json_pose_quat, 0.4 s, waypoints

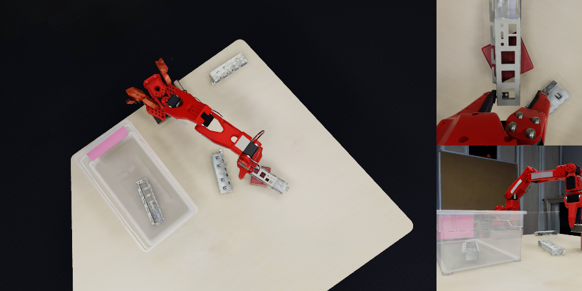R 264 89 70, 6 2 -100, 39 -92 0, 45. Camera 378 -87 1436, -15 10 -98, 56 83 0
{"arm": {"position": [0.264, 0.089, 0.070], "rotation": [0.004, -0.979, -0.201, -0.031], "gripper": 0.045}}

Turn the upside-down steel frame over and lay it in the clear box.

{"arm": {"position": [0.262, 0.092, 0.068], "rotation": [0.006, -0.981, -0.191, -0.040], "gripper": 0.046}}
